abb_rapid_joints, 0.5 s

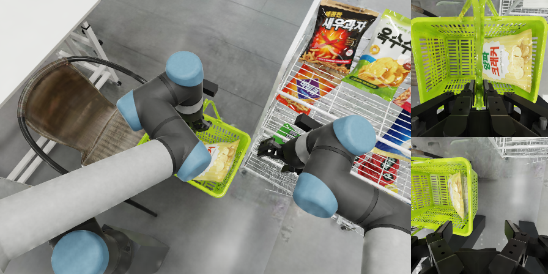R joints -184 -91 117 -112 -71 -6, 442 -65 929, -4 32 -95, 2 -95 -32, 75. L joints -205 -94 121 -116 -90 -25, 434 193 912, -1 0 -100, 0 -100 0, 11. Camera 151 -5 1656, 34 18 -92, 47 -88 0
T_ROB_R: MoveAbsJ [-183.8,-91.1,116.9,-111.9,-71.3,-5.8], vmax, fine, tool0;
T_ROB_R: g_MoveTo 75.1;
T_ROB_L: MoveAbsJ [-205.1,-94.0,121.1,-116.4,-90.3,-25.0], vmax, fine, tool0;
T_ROB_L: g_MoveTo 11.1;

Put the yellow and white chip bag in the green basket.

T_ROB_R: MoveAbsJ [-190.4,-94.5,114.5,-104.2,-72.3,-12.7], vmax, fine, tool0;
T_ROB_R: g_MoveTo 84.9;
T_ROB_L: g_MoveTo 0.1;
